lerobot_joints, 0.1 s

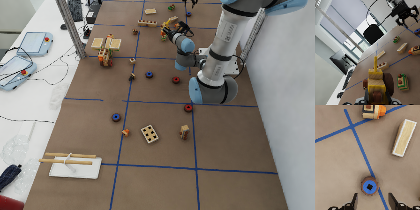R joints 18 -130 117 -34 102 10, 182 -583 81, 0 0 -100, 92 -39 0, 65. L joints -15 -127 -78 -184 -77 32, 377 -71 191, 41 -87 -27, -71 -13 -69, 31. Camera 385 1124 1007, 2 -57 -82, -100 -4 0
{"right_j1.pos": 18.2, "right_j2.pos": -129.6, "right_j3.pos": 117.3, "right_j4.pos": -34.5, "right_j5.pos": 101.7, "right_j6.pos": 9.7, "right_grip.pos": 75, "left_j1.pos": -15.4, "left_j2.pos": -126.7, "left_j3.pos": -77.6, "left_j4.pos": -184.2, "left_j5.pos": -77.2, "left_j6.pos": 31.8, "left_grip.pos": 36}

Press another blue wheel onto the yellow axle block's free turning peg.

{"right_j1.pos": 17.8, "right_j2.pos": -129.3, "right_j3.pos": 116.0, "right_j4.pos": -33.7, "right_j5.pos": 101.5, "right_j6.pos": 9.4, "right_grip.pos": 75, "left_j1.pos": -15.4, "left_j2.pos": -126.7, "left_j3.pos": -77.6, "left_j4.pos": -184.3, "left_j5.pos": -77.2, "left_j6.pos": 31.8, "left_grip.pos": 0}
